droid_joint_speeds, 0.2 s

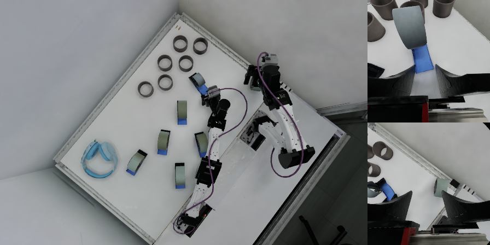R joints -37 51 44 -36 11 14, 198 -474 186, 48 -58 -66, -80 -60 -4, 87. L joints -68 159 125 8 -37 -16, 343 -294 27, 82 -45 -34, -48 -88 1, 56. Camera 292 -6 1184, 4 -6 -100, -78 -62 1

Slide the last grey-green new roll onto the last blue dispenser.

[-0.28, -0.25, -0.11, -0.11, -0.01, -0.04, 0.06, 0.00, 0.00, 0.00, 0.00, 0.00, 0.00, 0.68]
